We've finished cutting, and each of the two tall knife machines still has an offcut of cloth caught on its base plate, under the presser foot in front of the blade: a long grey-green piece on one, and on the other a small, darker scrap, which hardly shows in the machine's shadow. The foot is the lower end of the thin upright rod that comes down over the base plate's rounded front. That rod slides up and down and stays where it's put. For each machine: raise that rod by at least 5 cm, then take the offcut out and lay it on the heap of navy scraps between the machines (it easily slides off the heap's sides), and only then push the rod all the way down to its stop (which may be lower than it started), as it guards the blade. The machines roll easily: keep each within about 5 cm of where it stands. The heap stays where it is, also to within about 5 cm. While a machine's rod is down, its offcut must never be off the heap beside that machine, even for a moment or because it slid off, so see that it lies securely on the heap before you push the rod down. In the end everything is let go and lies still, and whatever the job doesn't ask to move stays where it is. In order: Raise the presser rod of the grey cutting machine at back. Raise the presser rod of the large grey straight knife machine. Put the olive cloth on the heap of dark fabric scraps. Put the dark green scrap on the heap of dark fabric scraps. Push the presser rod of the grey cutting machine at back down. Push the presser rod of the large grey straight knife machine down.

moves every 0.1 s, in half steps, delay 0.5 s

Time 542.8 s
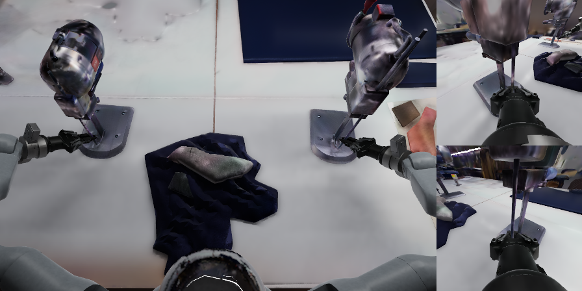C560 R625754407450555567580500560009e637658288 L388756403564556553564498423009e373666292

R502520494 L494518495
R502516494 L494518495
R502516494 L494518495
R502516494 L494518495
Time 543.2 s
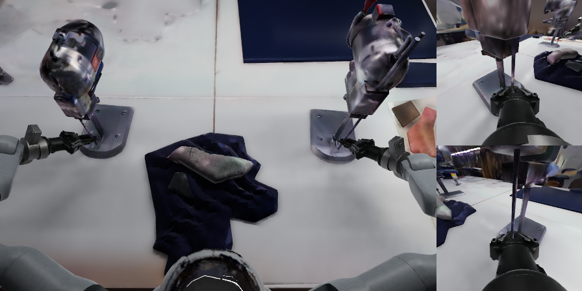C560 R625756407450555567580500560009e636659289 L388757403564555553564498423009e373667293

R502516494 L494518495
R502516494 L494518495
R502516494 L494518495
R502516494 L494518495
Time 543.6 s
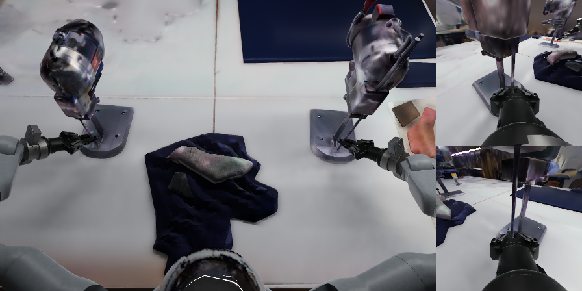C560 R625757407450555567580500561009e636660290 L388757403565555553564498423009e373668293

R502516494 L494518495
R502516494 L494518495
R502516494 L494518495
R502516494 L494518495
R502516494 L494518495
R502516494497500497532 L495518493497498503531
R502516494497500497532 L495518493497498503531
R503510497497500500525 L497510495499500502525
R502500501500500500508 L499498502500500500508
R503498503 L500496503
R500496503 L503498503
R499496502
hold
